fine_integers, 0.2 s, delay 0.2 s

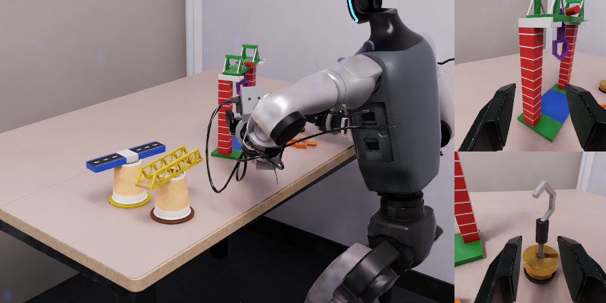R 275 -192 60, 98 -18 2, -18 -98 0, 34. L 266 104 135, 78 -62 7, -62 -78 -1, 48. Camera -489 1169 564, 55 -75 -37, -80 -60 1
27549,-19238,5981,21086,-1906,21492,3402,26616,10436,13524,17601,-6194,18960,4779

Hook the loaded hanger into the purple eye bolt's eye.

29367,-19820,5752,21111,-2031,21247,3498,26627,10456,13515,17600,-6194,18973,4836
